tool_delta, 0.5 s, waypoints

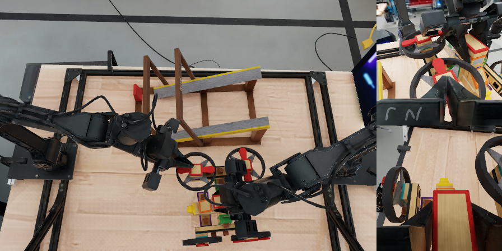R 79 785 128, -69 73 -6, -10 0 100, 31. L 5 748 216, 88 40 -26, -29 1 -96, 0. Camera 1029, 1 92 40, 100 -1 0

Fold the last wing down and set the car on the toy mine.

R500500500500500500481 L458479515501500500500
